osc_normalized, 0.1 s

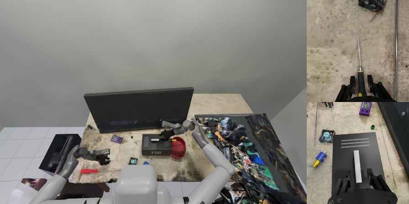R 465 -114 181, 2 77 -64, 100 -2 1, 34. L 347 308 24, 11 -53 -84, -98 -19 -1, 26. Camera -82 -40 1149, 70 -2 -72, -2 -100 1

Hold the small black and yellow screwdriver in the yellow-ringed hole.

[0.000, 0.000, 0.000, 0.000, 0.000, 0.000, 0.06, -0.001, -0.002, -0.023, 0.000, 0.000, 0.000, 0.29]
